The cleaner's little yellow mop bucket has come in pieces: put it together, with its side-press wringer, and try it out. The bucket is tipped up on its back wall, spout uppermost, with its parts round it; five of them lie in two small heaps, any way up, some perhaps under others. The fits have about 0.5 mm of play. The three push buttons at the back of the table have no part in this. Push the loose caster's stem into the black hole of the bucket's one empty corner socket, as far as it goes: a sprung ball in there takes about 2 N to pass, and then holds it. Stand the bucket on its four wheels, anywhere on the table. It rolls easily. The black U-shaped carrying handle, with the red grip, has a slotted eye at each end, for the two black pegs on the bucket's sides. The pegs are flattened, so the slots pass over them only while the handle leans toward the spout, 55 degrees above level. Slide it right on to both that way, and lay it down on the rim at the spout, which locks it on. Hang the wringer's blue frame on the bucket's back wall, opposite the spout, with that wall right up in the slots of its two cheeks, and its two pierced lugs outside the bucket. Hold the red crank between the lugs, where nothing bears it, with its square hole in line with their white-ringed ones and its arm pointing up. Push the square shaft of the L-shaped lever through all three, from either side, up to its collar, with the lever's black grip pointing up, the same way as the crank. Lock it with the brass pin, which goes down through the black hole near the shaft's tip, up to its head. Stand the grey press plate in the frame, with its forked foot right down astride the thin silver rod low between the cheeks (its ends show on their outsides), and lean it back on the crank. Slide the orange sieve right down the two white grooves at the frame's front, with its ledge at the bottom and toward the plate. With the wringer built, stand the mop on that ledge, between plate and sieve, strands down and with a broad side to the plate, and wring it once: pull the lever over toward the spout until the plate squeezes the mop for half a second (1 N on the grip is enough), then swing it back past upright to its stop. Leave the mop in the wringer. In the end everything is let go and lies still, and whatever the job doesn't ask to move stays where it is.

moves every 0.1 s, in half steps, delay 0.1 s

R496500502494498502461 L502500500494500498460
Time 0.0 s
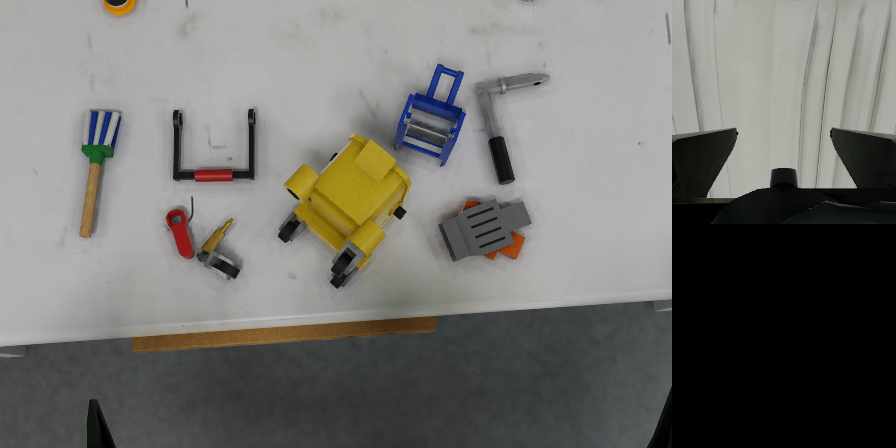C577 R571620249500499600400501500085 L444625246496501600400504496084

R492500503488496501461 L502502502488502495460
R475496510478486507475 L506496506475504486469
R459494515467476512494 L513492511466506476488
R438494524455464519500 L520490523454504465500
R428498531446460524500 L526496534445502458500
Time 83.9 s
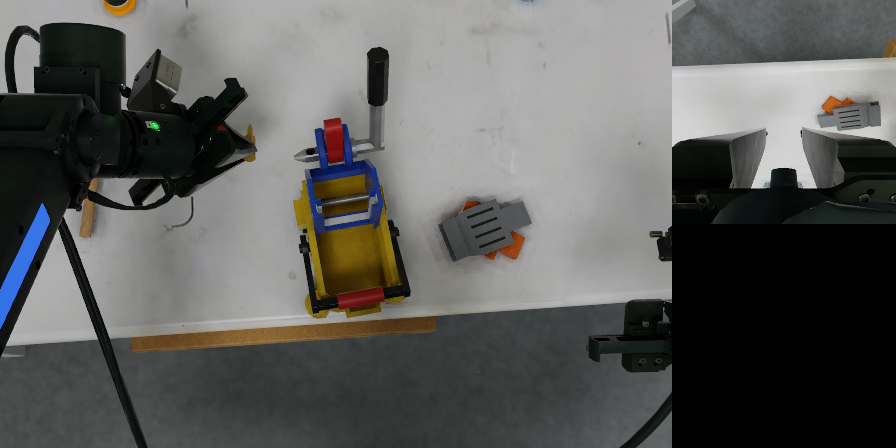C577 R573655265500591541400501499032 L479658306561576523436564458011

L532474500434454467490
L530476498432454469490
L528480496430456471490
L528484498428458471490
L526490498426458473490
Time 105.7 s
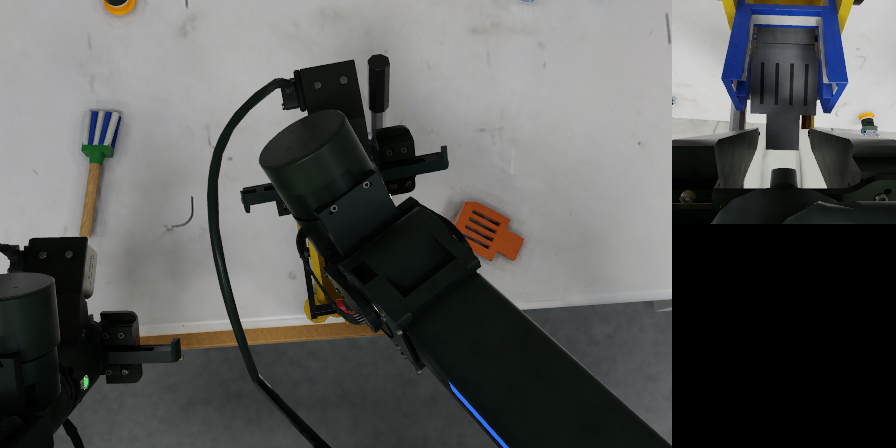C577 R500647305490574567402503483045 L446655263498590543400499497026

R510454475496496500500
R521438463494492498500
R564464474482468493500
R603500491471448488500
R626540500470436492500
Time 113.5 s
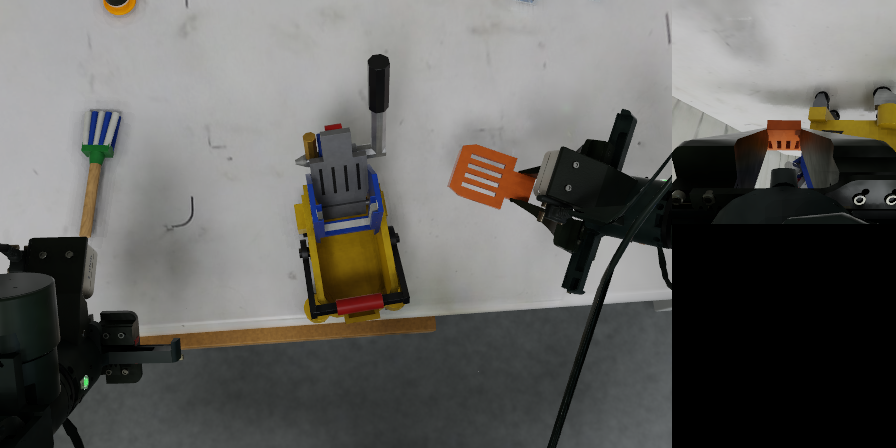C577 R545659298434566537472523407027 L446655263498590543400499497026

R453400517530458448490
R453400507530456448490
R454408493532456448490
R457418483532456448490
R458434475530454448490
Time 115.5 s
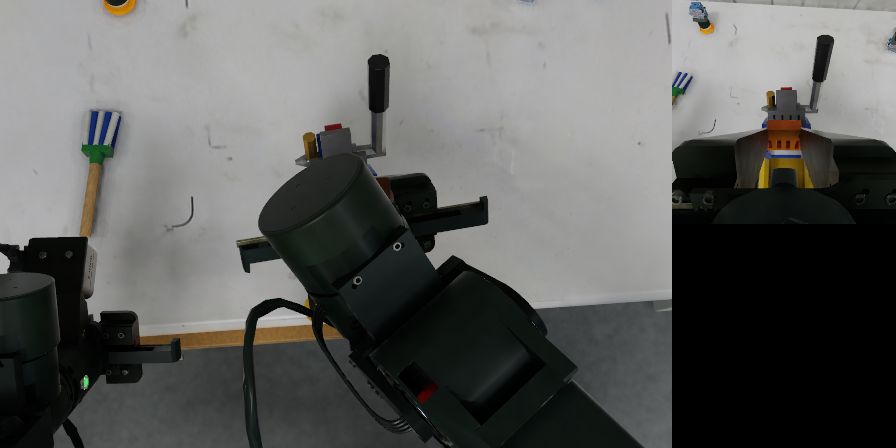C577 R503628288488577563599502517027 L446655263498590543400499497026

R504498504
R504500504
R504500504
R504500504
hold
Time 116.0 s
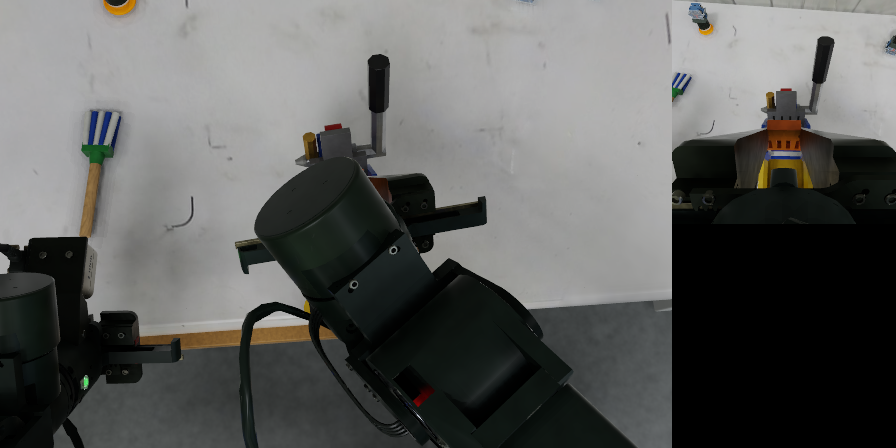C577 R503628288489576564599501517027 L446655263498590543400499497026

hold
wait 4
R500502500
R500506498502502500490
R500512498
R500516498
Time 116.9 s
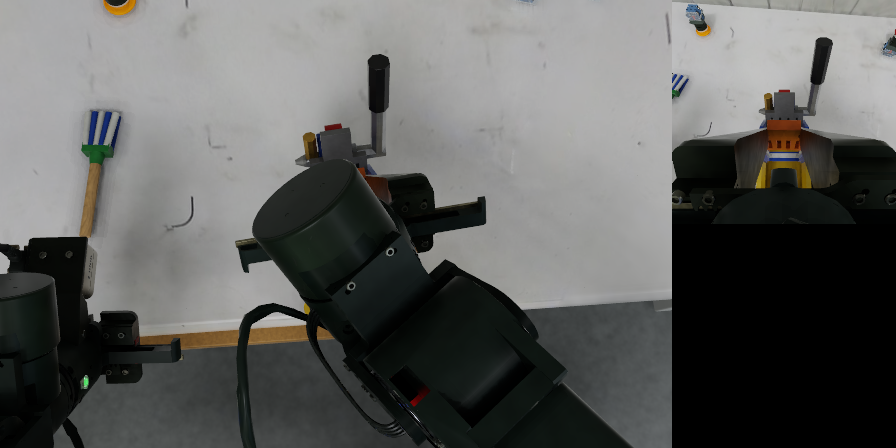C577 R503630289490576565599499516027 L446655263498590543400499497026

R502510500
R502512498
R502516498
R502514498
R500514500
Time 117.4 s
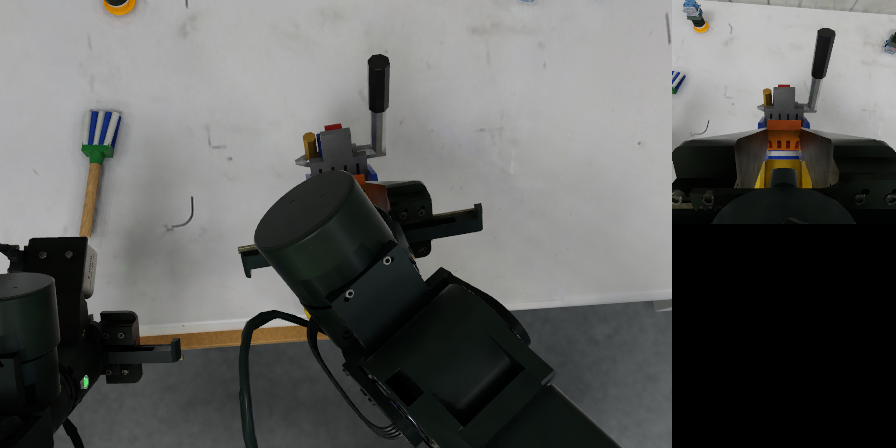C577 R503632288490575565599499516027 L446655263498590543400499497026

R500516500
R500514498
R500514496502500502490
R500518496
R500512496
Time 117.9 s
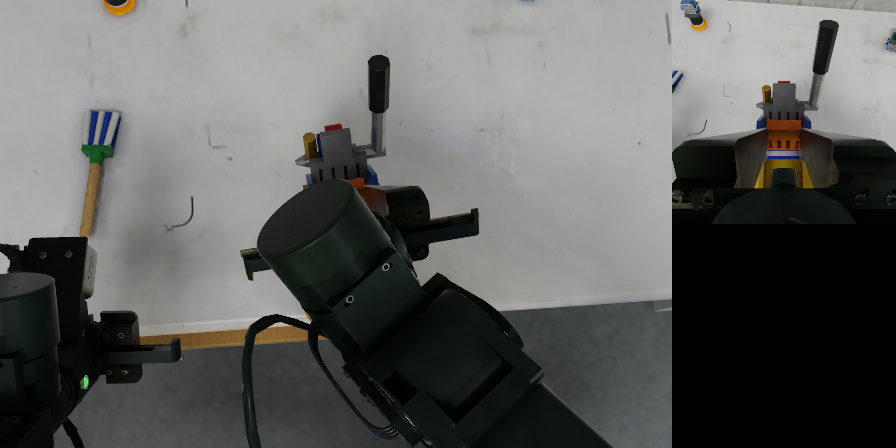C577 R503635288490575566599499516027 L446655263498590543400499497026

R500508496502500502490
R500512494502500500490
R500512496
R500512496502500500490
R500514496504500502490
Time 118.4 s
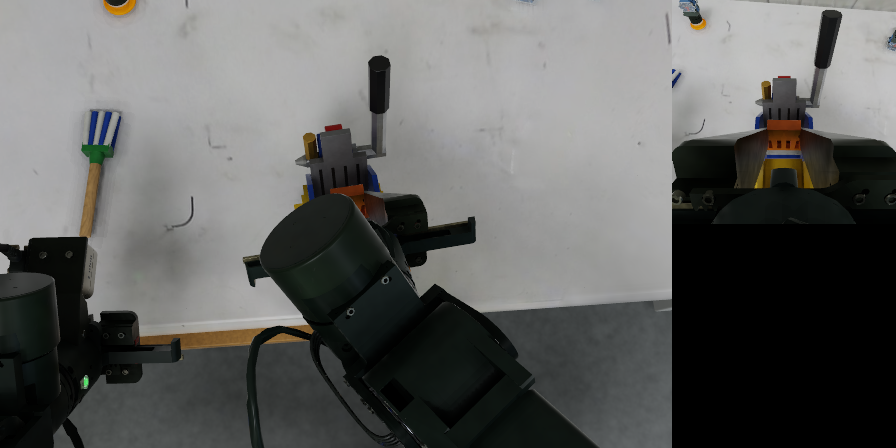C577 R503638288490574567599499516027 L446655263498590543400499497026

R500512496
R500510496
R500510496502498500490
R500510496
R500510496
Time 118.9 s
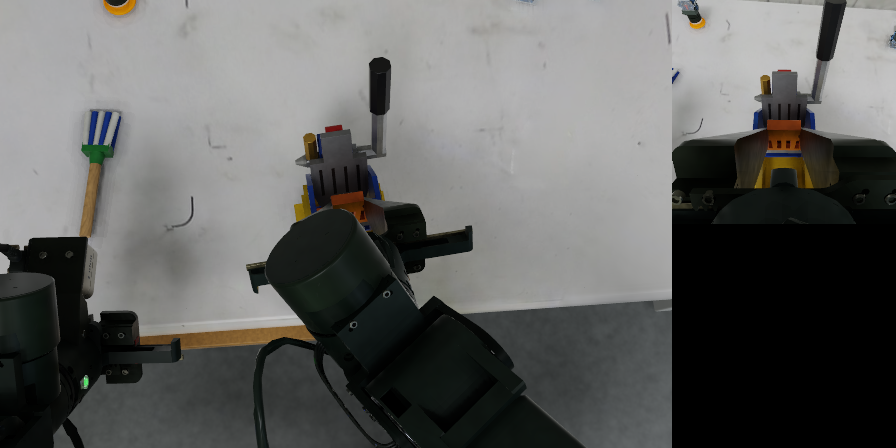C577 R503641288489572568599500516027 L446655263498590543400499497026

R500512496
R500512496500500502490
R500516498
R500518498
R500516498
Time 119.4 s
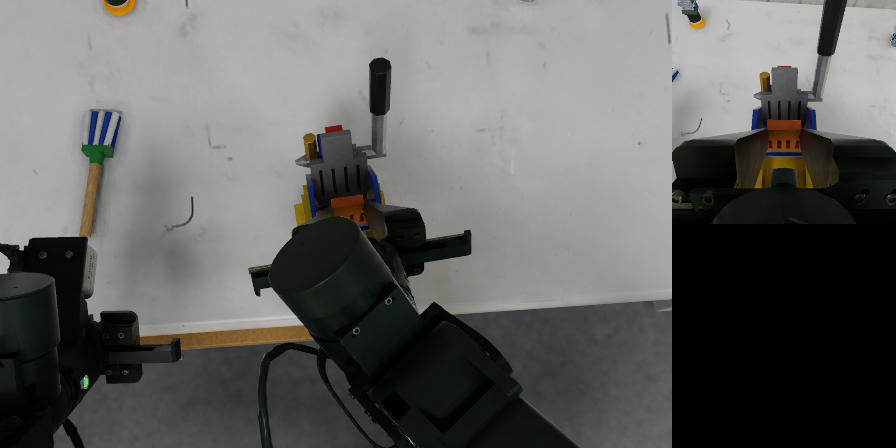C577 R503643288489571569599500516027 L446655263498590543400499497026

R500510498
R500506498
R500504498
R500504498
R500504498
R500504498
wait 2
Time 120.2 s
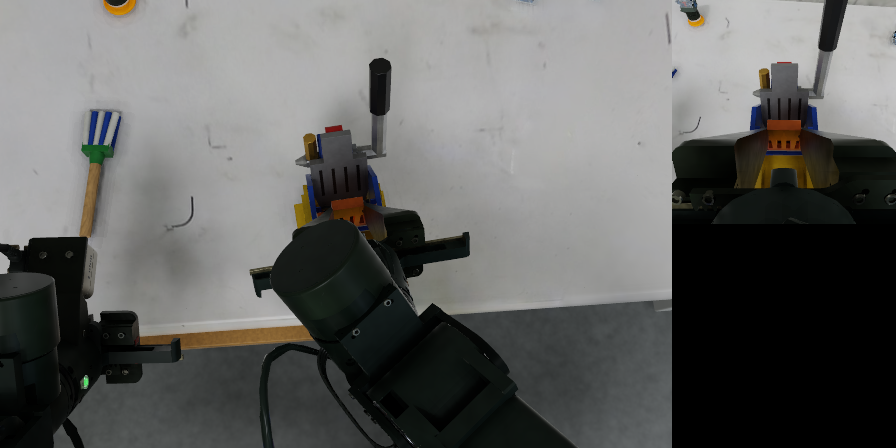C577 R503645288489571569599500516027 L446655263498590543400499497026

hold
R502502498500500498515 L499506510502500498500
R502502498500500498515 L497510520506500498500
R500500498500500500512 L489522547514500497500
L485534567520502495500
R500488496 L474546592530504494500
R501474492 L465552608538504495500
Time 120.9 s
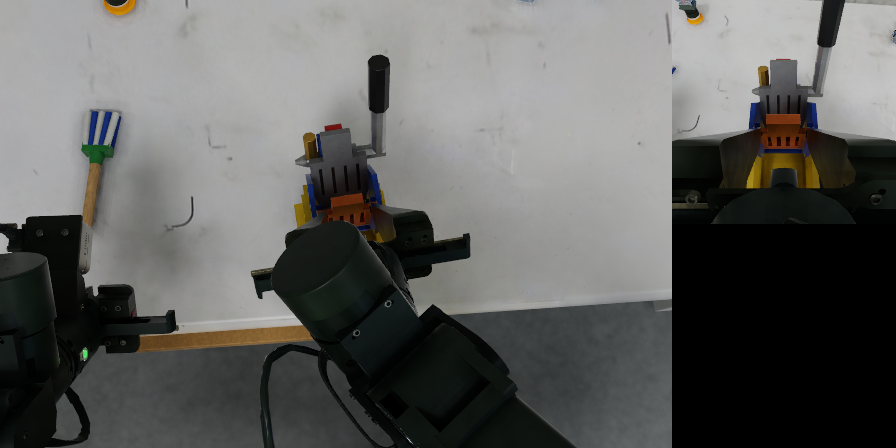C577 R504645287489572569599500516041 L443660273500586551400502496026

R518462493497516512500 L449556609548506497500
R536454496494530524500 L441556604554508502500
R560464502489548537500 L442550582552508505500
R570474503485558545500 L450542563548506507500
R572484501485564549500 L471528540532506506500
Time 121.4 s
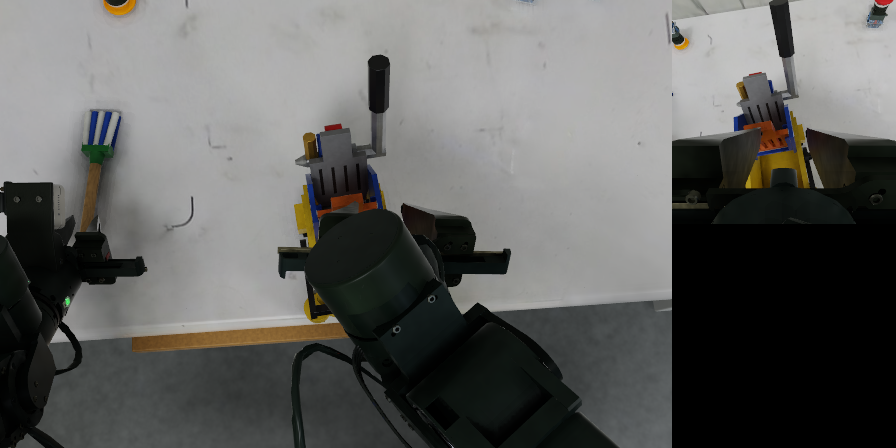C577 R512638287493573568599515495041 L430677294501564577400503499026

R570490497485564549500 L490520523516504503500
R569492495487566549500 L501508512508504501500
R567492494487566549500 L502504502
R565494492489568549500 L504502500
R563498488489568549500 L504504498
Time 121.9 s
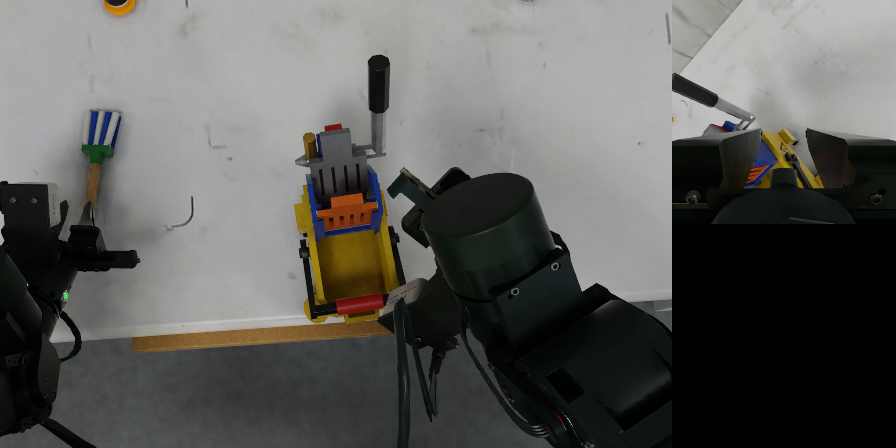C577 R529636286498579562572544446041 L427680298501556583400501501026

R561502486491568547500 L504504498
R559504486491568547500 L504504498
R555506484491570547500 L502504498
R553508484493570548500 L502504498
R551512481493570546500
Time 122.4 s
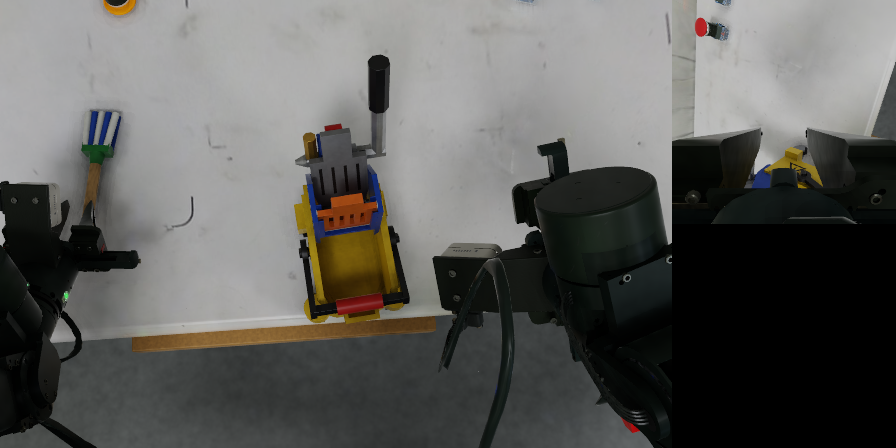C577 R545638283502583555515554417041 L427680298502556583400501502026

R551516479495570546500
R548518477495570546500
R546518479497572546500
R543520481497572544500
R541524481497572544500
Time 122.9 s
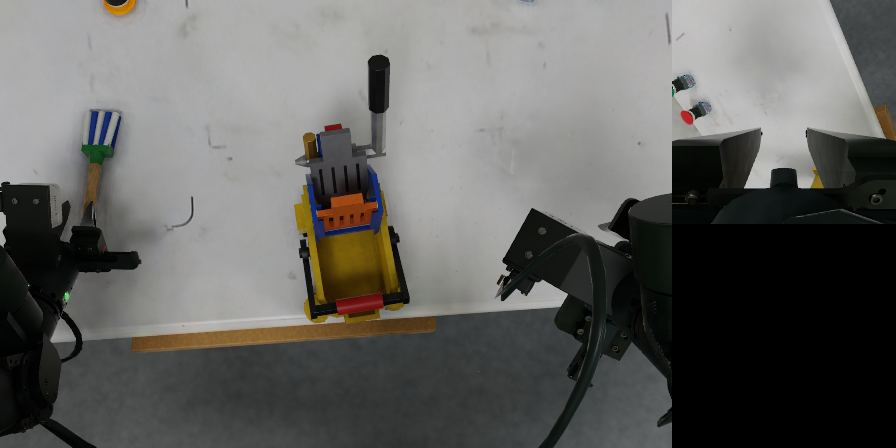C577 R559644276503588547447541426041 L427680298502556583400501502026

R540524479499572542500
R538524476499574542500
R536524476499574540500
R536524476499574540500
R529518480502564534500
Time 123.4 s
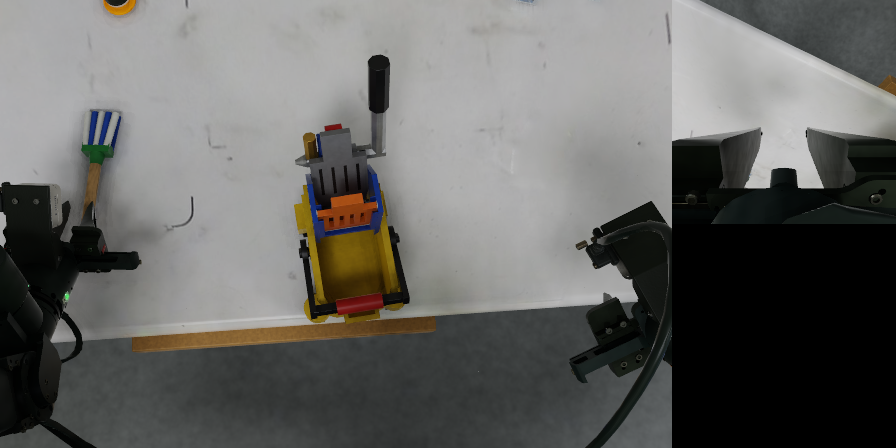C577 R568652269502591542409519464041 L427680298502556583400501502026

R523514484502556530500
R513506493503538520500
R508500501503526514500
R504494506506514506500
R504492506506508502500
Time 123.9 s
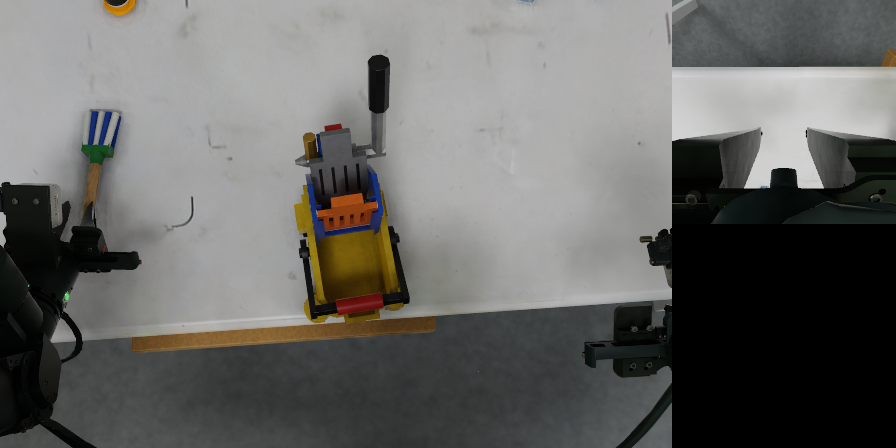C577 R572656265500592539400502496041 L427680298502556583400501502026

R502492506
R502494506
R501494508
R501492508
R502494506
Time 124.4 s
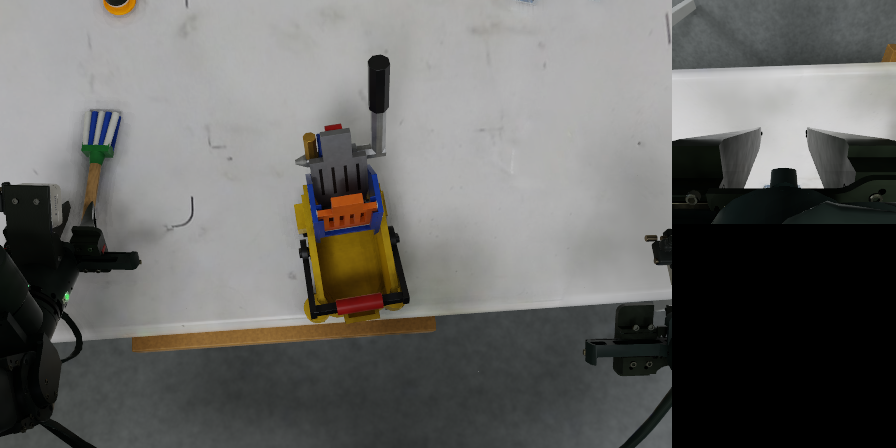C577 R572656265500591540400501498041 L427680298502556583400501502026

R502496504
hold
hold
hold
L500510502
L500518504
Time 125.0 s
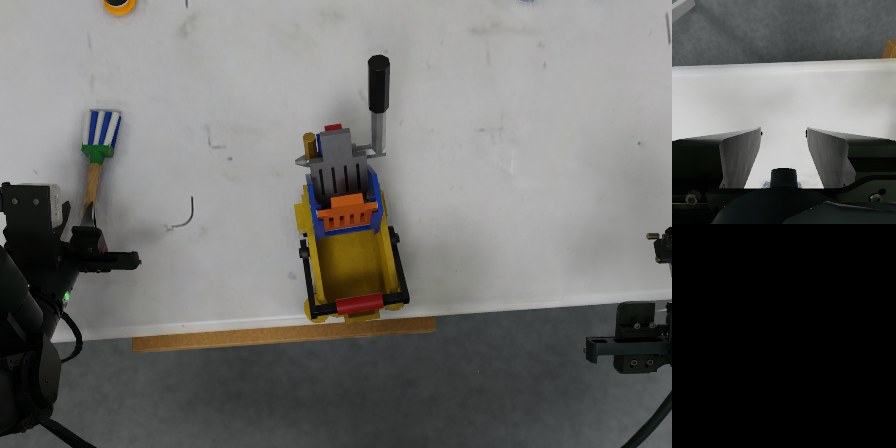C577 R572655265500591542400501498041 L428681298502556583400501502026

L502518506
L501506508
L499504508
L499510508
L500514506
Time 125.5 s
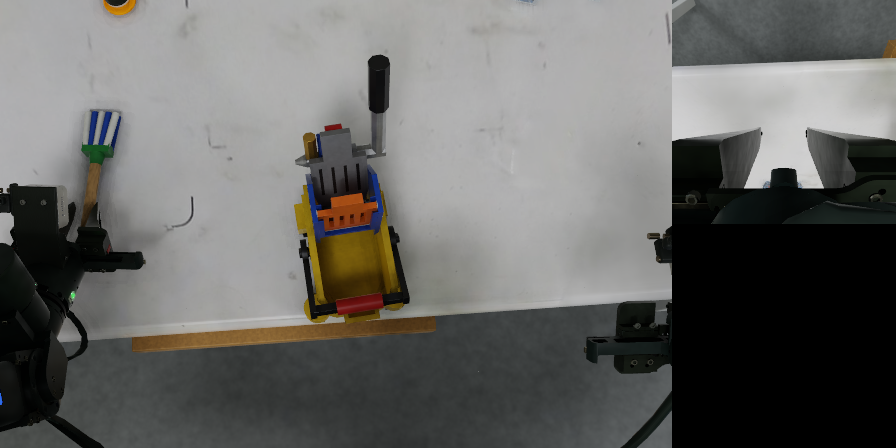C577 R572655265500591542400501498041 L428684299502556583400501502026

L500512506
L500504506
L502500504
L502498504
hold
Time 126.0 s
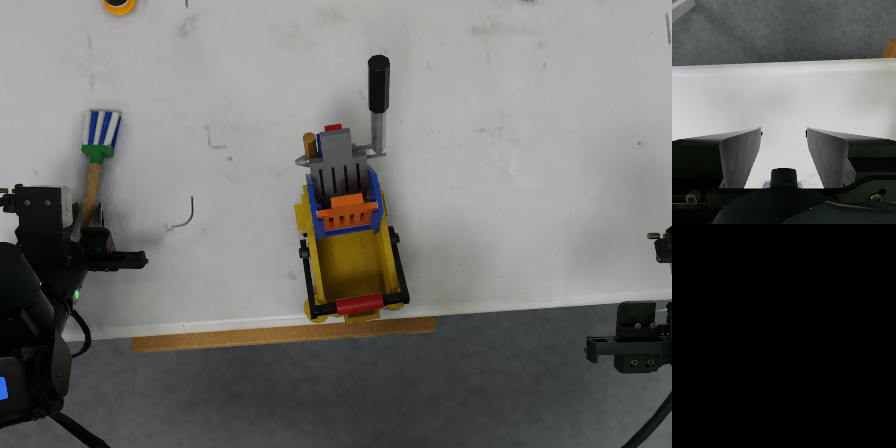C577 R572655265500591542400501498041 L428686300502556583400501502026

hold
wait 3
L498502500498500502474
L498502500498500502474
L500502498498500500488
L500502498498500500489
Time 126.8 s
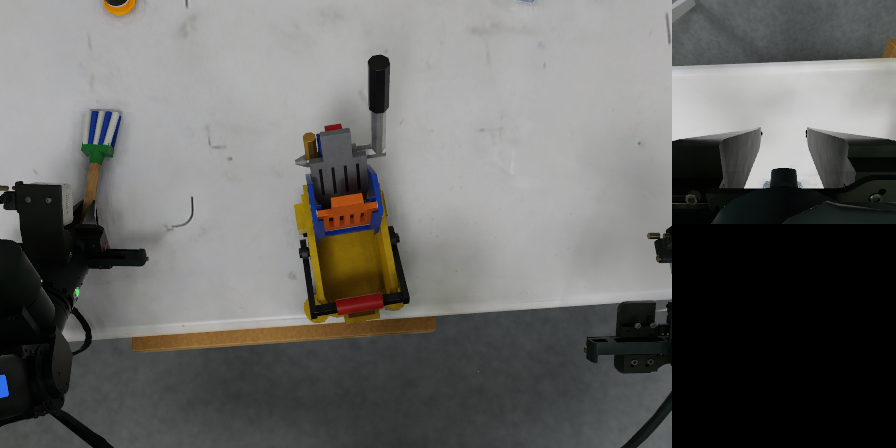C577 R572655265500591542400501498041 L428686300502556583400501502012

L500502498498500500489
L500502498498500500489
hold
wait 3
L500490498
L500478498
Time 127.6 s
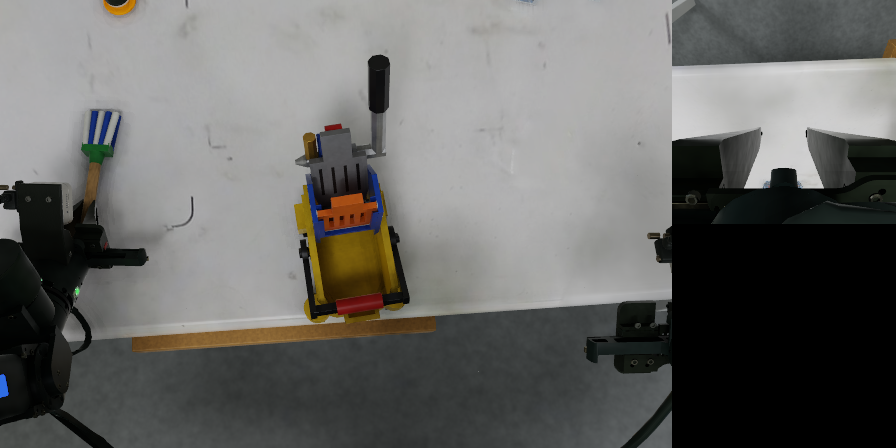C577 R572655265500591542400501498041 L428686300502556583400501502012

L503454510499510516490
L508434525500522530490
L516418537501536546490
L520420537496544556490
L522422532494548560490
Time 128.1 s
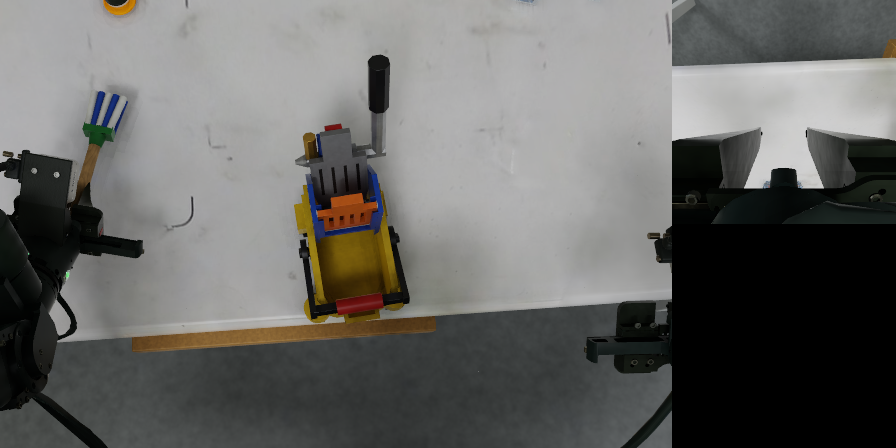C577 R572655265500591542400501498041 L430672305503561579405477521012

L524422524494550560490
L527418518496552560490
L531416514496554560490
L537414513496556558490
L543414511494556556490
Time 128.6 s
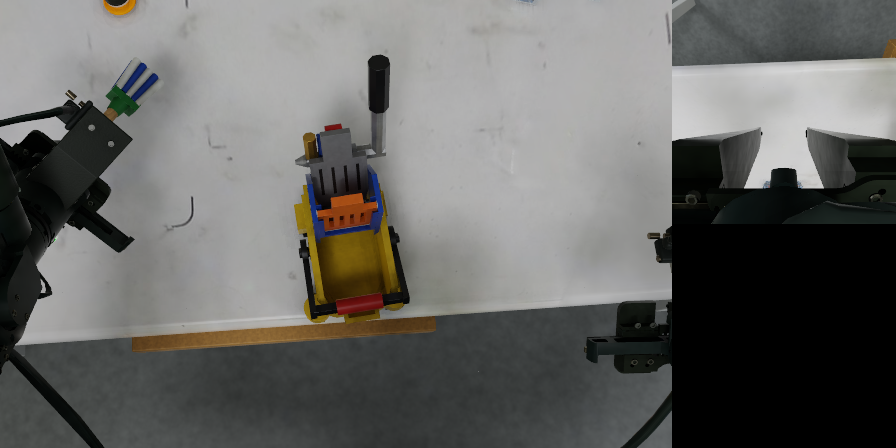C577 R572655265500591542400501498041 L437656309505567574436445554012

L553416510494556556490
L558416506496556556490
L566418504496558554490
L570418503497558552490
L576420499497558552490
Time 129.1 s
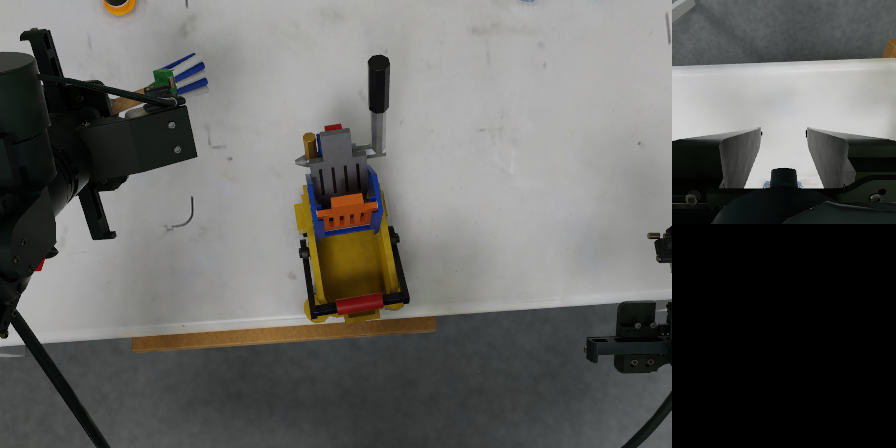C577 R572655265500591542400501498041 L451636310507574566495434575012

L580422495497558552490
L589428494497558552490
L593436490497558552490
L597442483497558550490
L596444476497558550490
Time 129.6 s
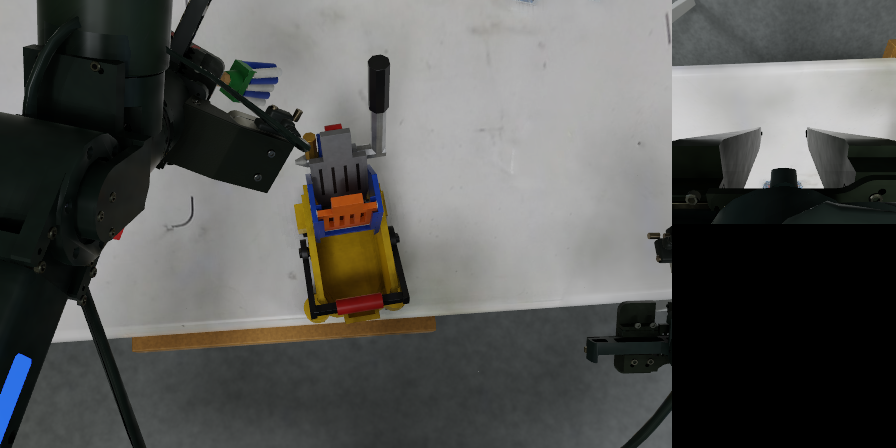C577 R572655265500591542400501498041 L475617309505579561560449562012

L594448466497558550490
L591454460497558552490
L585464452497556552490
L580476445495556552490
L555516456487540541490
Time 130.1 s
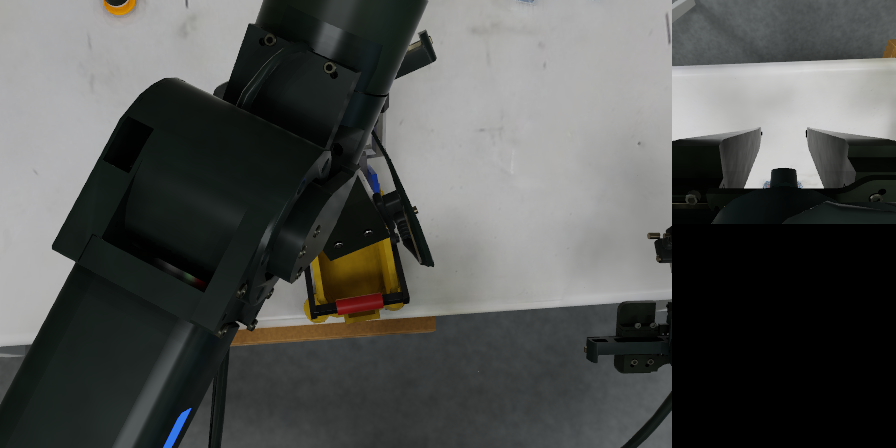C577 R572655265500591542400501498041 L499606298501582557595483524012

L532552470480524531490
L507556488483506519490
L500540496489500509490
L500514502
L502504504
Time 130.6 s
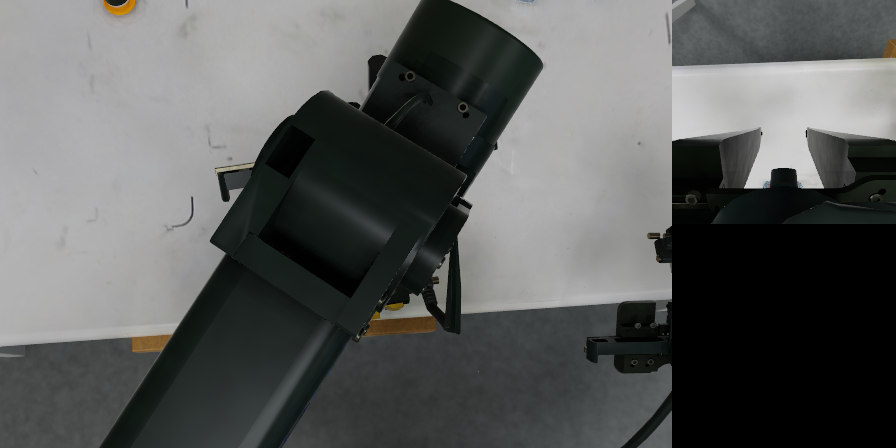C577 R572655265500591542400501498041 L502616293493588547599499515012

L502502504
L502500504
L504500504
L504500504
L504500504
L502498504
hold
